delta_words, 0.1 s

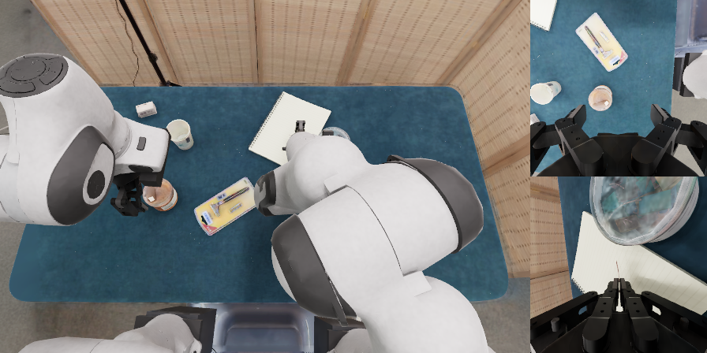R 97 829 445, 2 78 62, -2 62 -78, 3. L -240 568 197, -2 100 -2, -6 -2 -100, 85. Camera 884, -1 93 36, 100 1 0

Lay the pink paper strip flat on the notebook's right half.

R right 3 down 10 away 8 tipaway 1 cw 1 close 3
